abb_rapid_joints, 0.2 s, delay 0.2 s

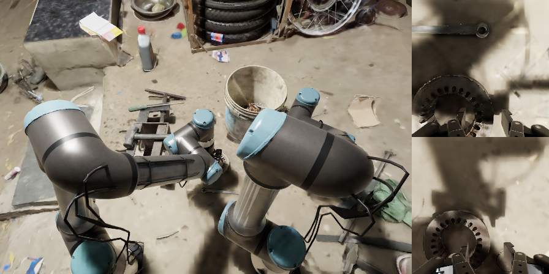R joints 55 -82 125 -132 -90 -85, 443 -427 64, 0 0 -100, -77 64 0, 55. L joints 35 -70 116 -136 -90 -45, 405 -65 25, 0 0 -100, 17 99 0, 55. Camera -120 -47 1004, 56 -2 -83, -7 -100 -2
T_ROB_R: MoveAbsJ [54.9,-82.2,124.6,-132.5,-89.9,-84.8], vmax, fine, tool0;
T_ROB_R: g_MoveTo 54.9;
T_ROB_L: MoveAbsJ [34.9,-70.2,116.3,-136.1,-90.1,-45.1], vmax, fine, tool0;
T_ROB_L: g_MoveTo 54.8;

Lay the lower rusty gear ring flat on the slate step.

T_ROB_R: g_MoveTo 54.4;
T_ROB_L: MoveAbsJ [34.9,-69.5,116.6,-137.0,-90.1,-45.1], vmax, fine, tool0;
T_ROB_L: g_MoveTo 54.4;
